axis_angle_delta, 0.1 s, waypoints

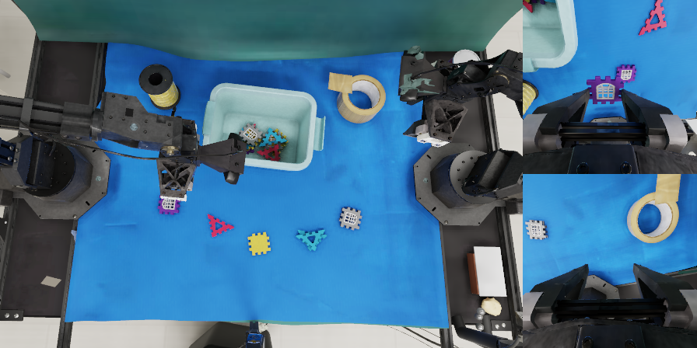R 104 -294 190, 5 21 -98, 98 -18 1, 60. L -4 171 141, -4 12 -99, -100 7 5, 44. Camera -158 20 819, 21 -2 -98, 1 -100 2

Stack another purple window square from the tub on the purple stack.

right position: 0.0 0.1 -0.1; rotation: -0.01 0.76 -0.65 0.7; gripper: 6.1
left position: -4.8 4.7 -6.6; rotation: -0.44 0.90 0.01 0.1; gripper: 3.7
